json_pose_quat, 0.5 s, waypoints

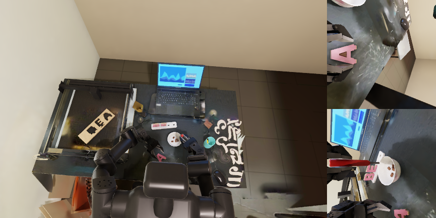R 388 -107 196, 64 46 -62, -62 78 -6, 16. L 293 41 48, -54 -62 -57, -75 66 0, 50. Camera 55 17 1363, 41 1 -91, 8 -100 2
{"right": {"position": [0.388, -0.107, 0.196], "rotation": [0.419, -0.310, 0.845, 0.117], "gripper": 0.016}, "left": {"position": [0.293, 0.041, 0.048], "rotation": [0.422, 0.365, -0.808, 0.192], "gripper": 0.050}}

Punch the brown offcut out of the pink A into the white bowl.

{"right": {"gripper": 0.000}, "left": {"position": [0.285, 0.036, 0.018], "rotation": [0.427, 0.364, -0.804, 0.194], "gripper": 0.056}}
